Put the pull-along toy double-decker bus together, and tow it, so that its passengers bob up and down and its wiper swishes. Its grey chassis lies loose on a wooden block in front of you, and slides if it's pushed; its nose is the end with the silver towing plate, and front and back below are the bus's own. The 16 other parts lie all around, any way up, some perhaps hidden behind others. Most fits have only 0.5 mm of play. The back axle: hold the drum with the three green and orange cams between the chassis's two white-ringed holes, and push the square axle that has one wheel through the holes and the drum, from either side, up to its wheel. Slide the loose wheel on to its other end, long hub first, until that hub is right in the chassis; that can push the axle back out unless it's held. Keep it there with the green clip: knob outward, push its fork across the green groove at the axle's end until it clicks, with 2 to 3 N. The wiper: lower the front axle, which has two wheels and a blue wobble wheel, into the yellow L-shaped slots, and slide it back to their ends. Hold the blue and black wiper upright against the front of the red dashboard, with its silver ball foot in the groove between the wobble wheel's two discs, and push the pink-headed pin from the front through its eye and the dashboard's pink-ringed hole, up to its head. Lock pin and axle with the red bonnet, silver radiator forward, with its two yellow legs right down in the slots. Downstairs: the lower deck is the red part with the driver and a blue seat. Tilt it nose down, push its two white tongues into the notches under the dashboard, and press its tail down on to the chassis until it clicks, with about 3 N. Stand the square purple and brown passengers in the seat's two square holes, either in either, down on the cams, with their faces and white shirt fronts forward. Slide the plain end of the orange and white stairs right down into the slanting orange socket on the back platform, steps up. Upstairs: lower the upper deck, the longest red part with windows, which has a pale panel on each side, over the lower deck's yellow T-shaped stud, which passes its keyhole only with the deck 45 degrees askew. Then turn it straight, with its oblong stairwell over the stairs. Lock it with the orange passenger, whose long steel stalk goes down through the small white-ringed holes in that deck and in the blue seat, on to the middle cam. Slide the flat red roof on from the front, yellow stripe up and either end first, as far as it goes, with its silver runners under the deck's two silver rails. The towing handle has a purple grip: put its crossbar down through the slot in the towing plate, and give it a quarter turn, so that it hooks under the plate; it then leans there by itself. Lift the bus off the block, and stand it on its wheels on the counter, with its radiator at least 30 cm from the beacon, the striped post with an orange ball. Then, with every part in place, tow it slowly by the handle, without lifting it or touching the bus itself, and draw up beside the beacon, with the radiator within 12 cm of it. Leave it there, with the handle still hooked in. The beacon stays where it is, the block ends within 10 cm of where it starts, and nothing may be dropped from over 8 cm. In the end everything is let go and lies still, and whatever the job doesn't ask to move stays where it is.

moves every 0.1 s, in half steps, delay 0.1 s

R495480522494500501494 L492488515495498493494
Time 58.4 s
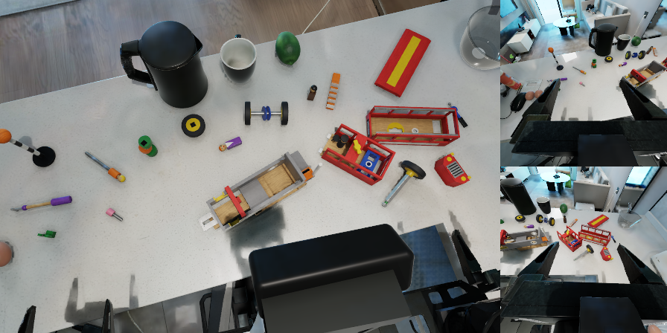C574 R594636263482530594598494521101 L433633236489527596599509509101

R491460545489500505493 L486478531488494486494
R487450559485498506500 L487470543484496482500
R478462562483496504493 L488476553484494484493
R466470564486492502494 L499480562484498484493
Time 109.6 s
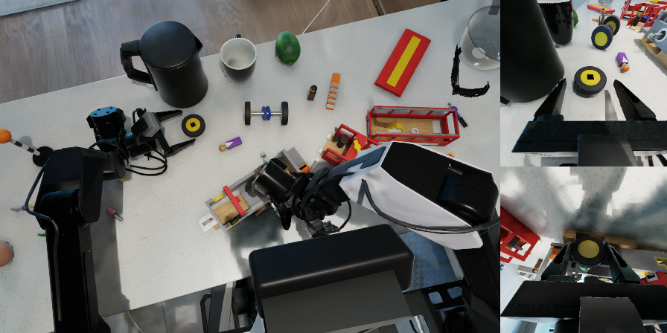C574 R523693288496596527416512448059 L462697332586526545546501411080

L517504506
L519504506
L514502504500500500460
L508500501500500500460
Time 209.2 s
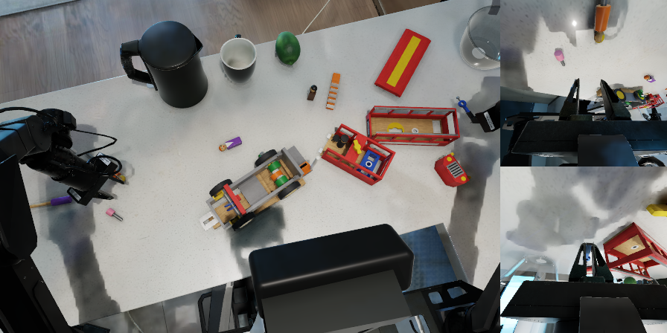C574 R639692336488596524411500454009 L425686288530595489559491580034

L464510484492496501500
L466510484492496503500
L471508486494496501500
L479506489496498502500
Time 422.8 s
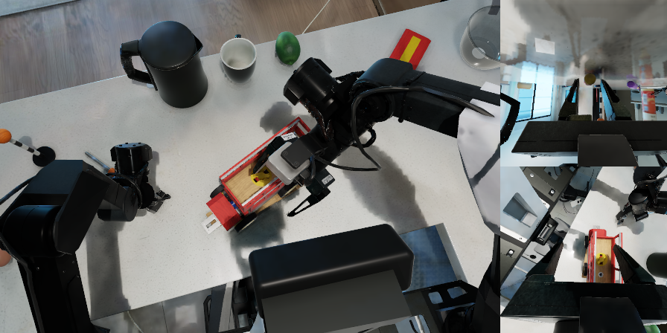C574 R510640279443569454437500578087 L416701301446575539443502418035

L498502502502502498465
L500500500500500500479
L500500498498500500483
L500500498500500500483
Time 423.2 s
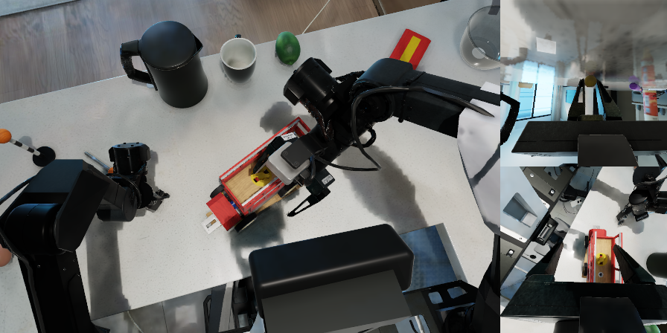C574 R510640279443569454437500578087 L416702301447575540443504418018

L500500498500500500483
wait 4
R518488520503508504500 L504476497
R535478543505516507500 L507452493
R549468560507520507500 L506434497
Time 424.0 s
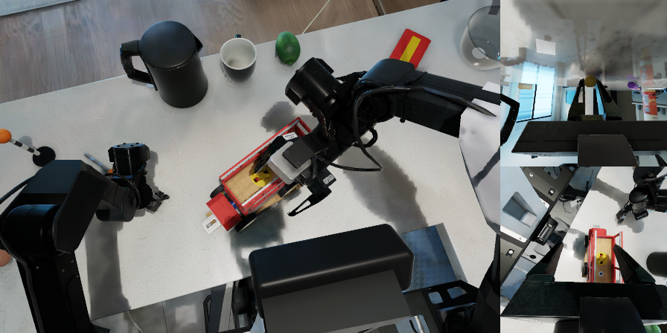C574 R512640280442568456439499579087 L416700300447575539443502418018

R536474549505516505500 L508446503502500498490
R552462536507518507500 L511430489505498493490
R575446533509522511500 L515404478507498489490
R569452498506514515500 L515394480511498489490
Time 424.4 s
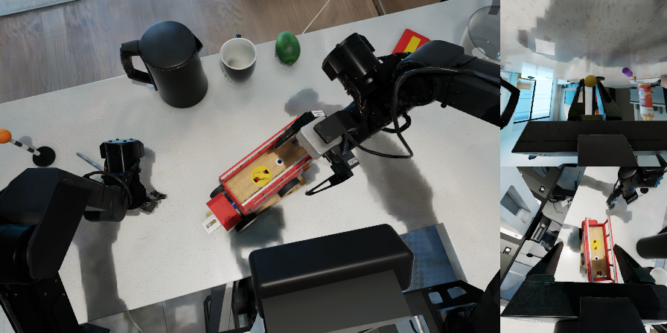C574 R521634288434567466449494586087 L417688297448577538444504417018

R543474457502500514500 L514406484511496491490
R531494427497490512500 L515422480507496491490
R518502452497494506500 L512452487505500495490
R514526467490496503500 L519448494507498491490
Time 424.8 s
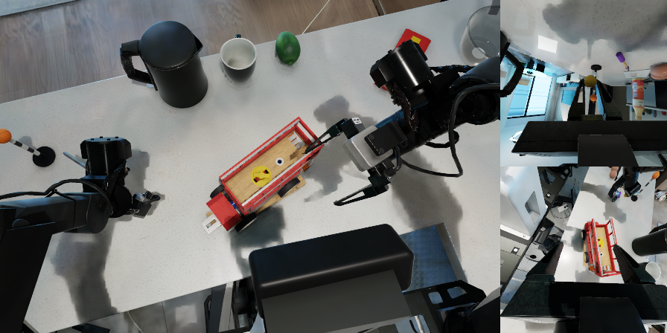C574 R529630281429562467451489586087 L419672294452577541447512416018

R511550475483496504500 L529446491506494487490
R517572472476498501500 L535428494508492483490
R512558481482500498500 L526440505510494487490
R526540505491510495500 L536448502508494485490
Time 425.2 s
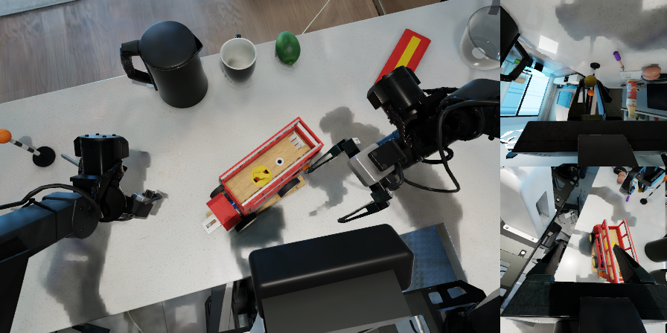C574 R531638276428556459448496586087 L423662291457580541453518414018

R539530527498520496500 L551450498505490476490
R542526533500522496500 L550450500505492478490
R526512517500512498500 L554450506507488477490
R509502507 L564456504504486470490
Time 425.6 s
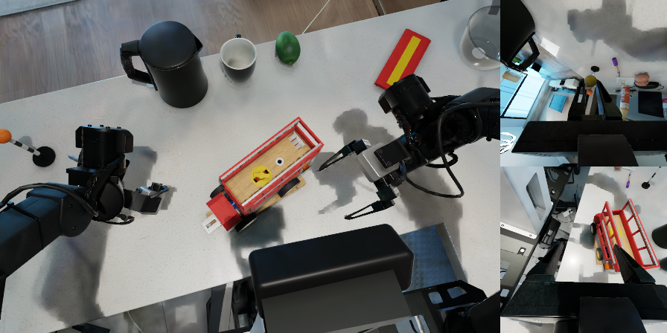C574 R537644279426557465457500590087 L431654290465585539463526411018

L550466506503492478490
L552466506504492480490
L562466503503486472490
L552472506503492478490
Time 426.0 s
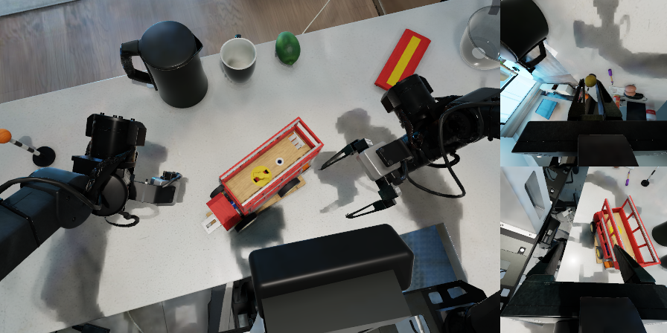C574 R538644279426558465458500591087 L442649289476590537477532408018

L550470506502492480490
L562468501501486474490
L552472504503492478490
L552470506503492478490
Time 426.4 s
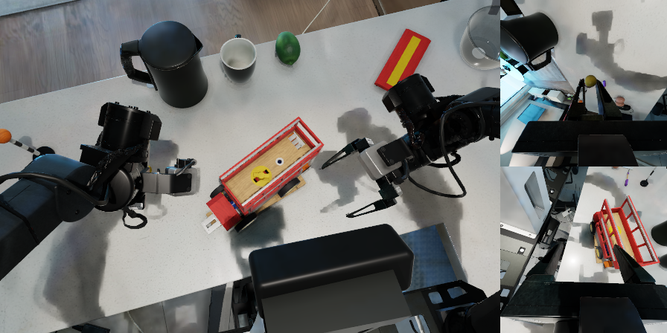C574 R538644280426557466458500591087 L452643289488592537491536407018

L560468501501486472490
L550472504503492478490
L550470504502492480490
L560466501501486472490
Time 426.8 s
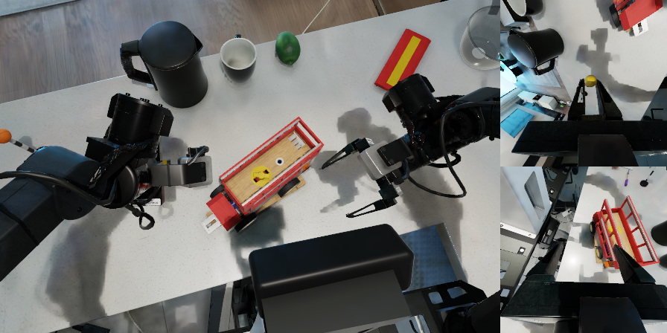C574 R538644280426557466458500591087 L461638289499593536504536407018

L552472502503492478490
L550470502505490478490
L563466499503486472490
L550470502503492478490
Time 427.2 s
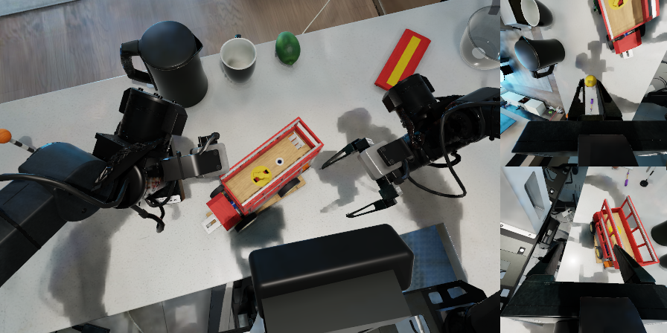C574 R538644280426557466458500591087 L471633289511592538520535408018

L550470502503492478490
L562466503503486472490
L552470502503492478490
L554468502503490478490
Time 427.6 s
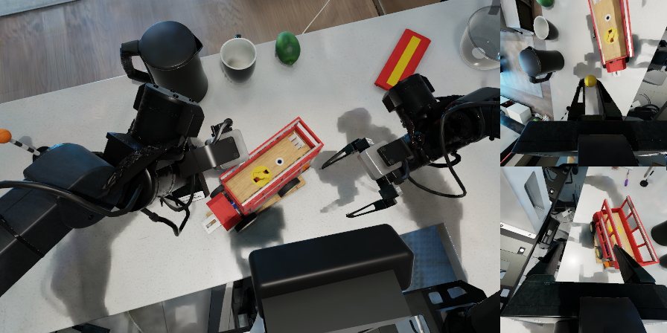C574 R538644280426557466458500591087 L481628290523589540533532411018

L562464501501484472490
L552472500503492478490
L556476501503492476490
L568478502502486470490
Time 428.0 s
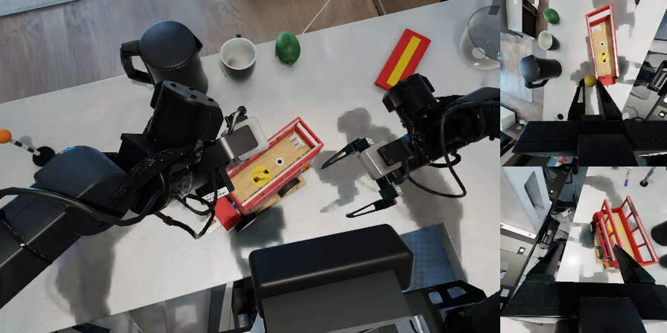C574 R538644280426557466458500591087 L491623290532584543545526415018

L580492506500486466490
L577510509498486468490
L554516506496492481490
L539534511495496487490
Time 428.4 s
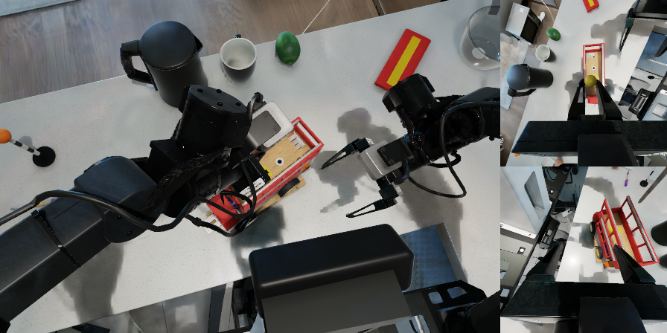C574 R538644280426557466458500591087 L505622292545576547559515421018

L536548522496494485490
L533556526496492485490
L520548519495496493490
L514538514497498496490
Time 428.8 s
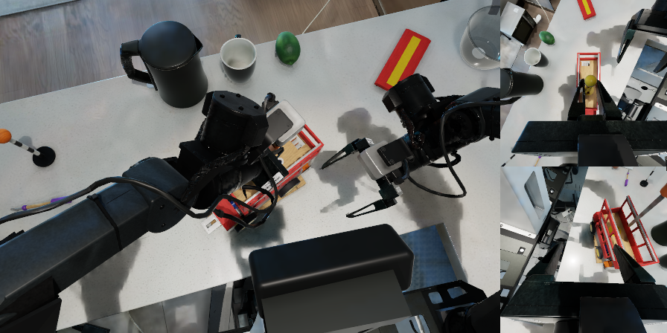C574 R538644280426557466458500591087 L512630295550573546562507422018

L512528516497498494490
L512530516497498494490
L509530511
L507524509498498498490
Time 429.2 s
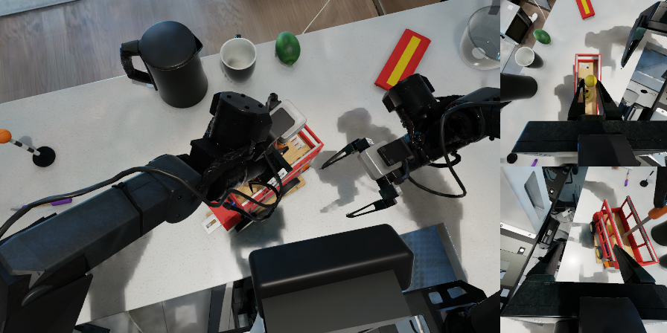C574 R538644280426557466458500591087 L514636298552572546563503423018

L507516507
L505512507498498496490
L505512507
L503514508
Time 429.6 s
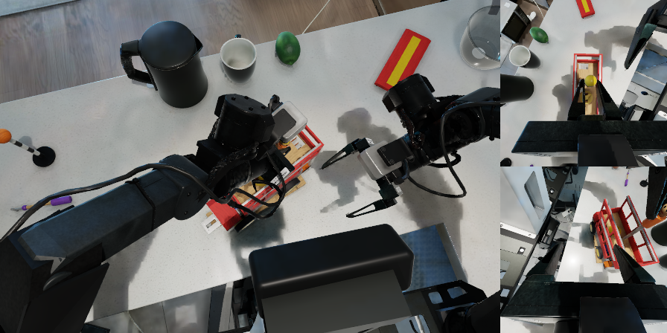C574 R538644280426557466458500591087 L515639299553572545564501423018

L505514507498498498490
L503508504
L502502502
hold
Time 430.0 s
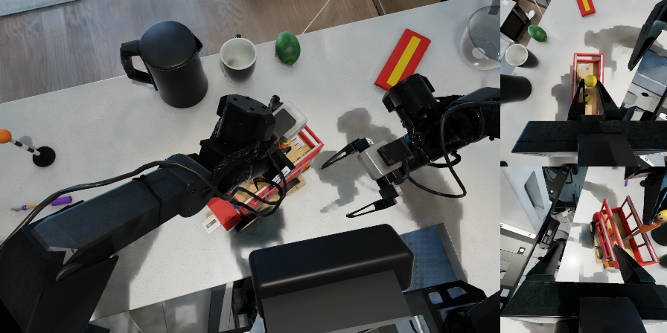C574 R538644280426557466458500591087 L516642300553572545564500423018

hold
hold
L502500502500500496490
hold
hold
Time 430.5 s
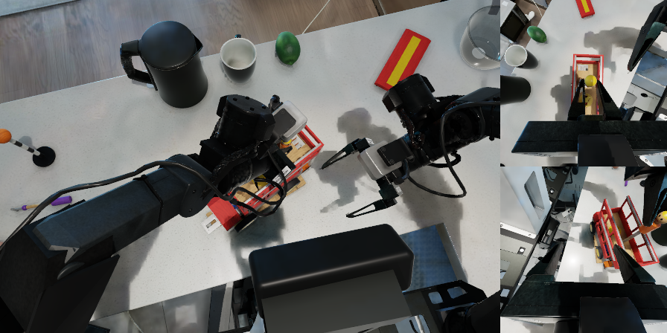C574 R538644280426557466458500591087 L516642300554571545564499423018

hold
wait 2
L500500500500500498490
hold
hold
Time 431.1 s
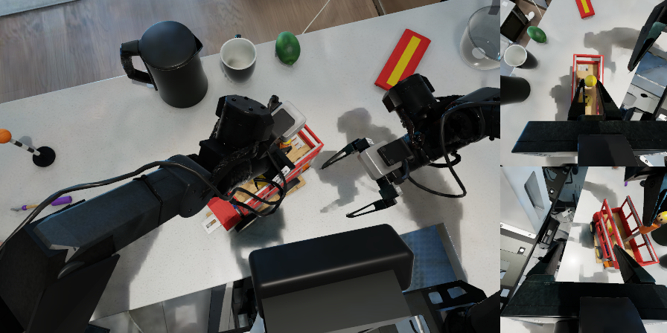C574 R538644280426557466458500591087 L516642300555571545564499423018

hold
L500504500
L500510500
L500512500
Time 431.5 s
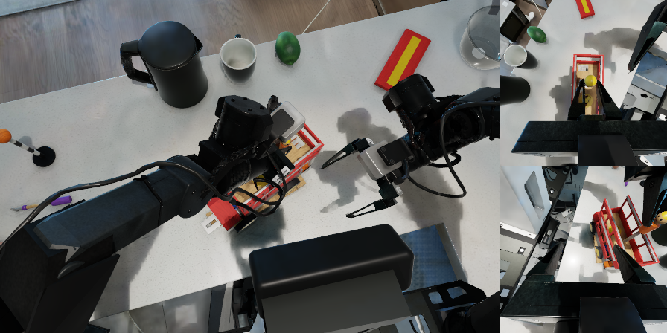C574 R538644280426557466458500591087 L516642300555571545564499423018

L500512498
L500512498
L500514498
L500514500
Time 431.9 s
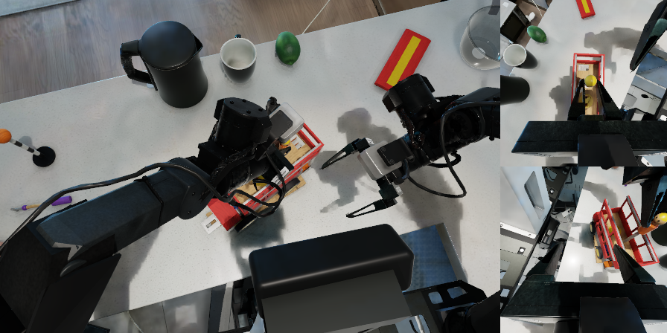C574 R538644280426557466458500591087 L516643300555570546565499424018

L500518498
L500516498
L500516496
L500514496
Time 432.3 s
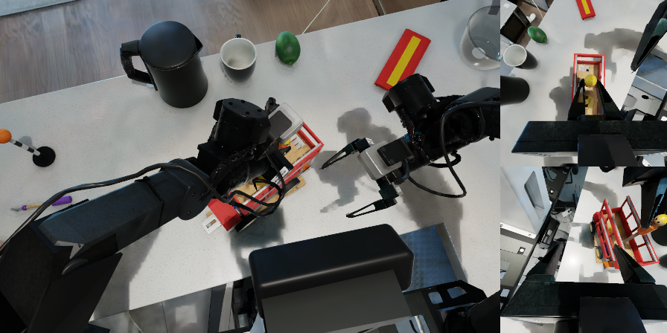C574 R538644280426557466458500591087 L516644300555570546565499424018

L500508498
L500506498
L500506498
L500504498
L500504498
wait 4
L500514498
L500526498502502498490
L500524498
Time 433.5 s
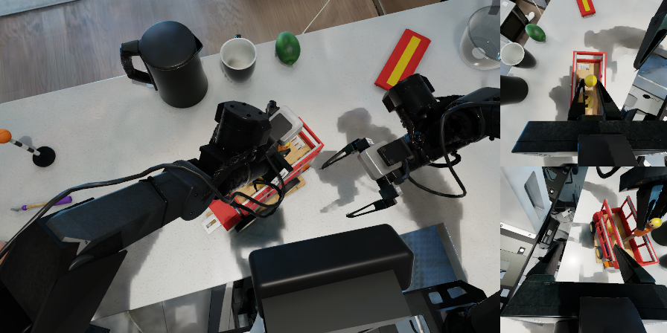C574 R538644280426557466458500591087 L516646300555570545564499423017

L498522500
L500518500
L498518500
L500512502
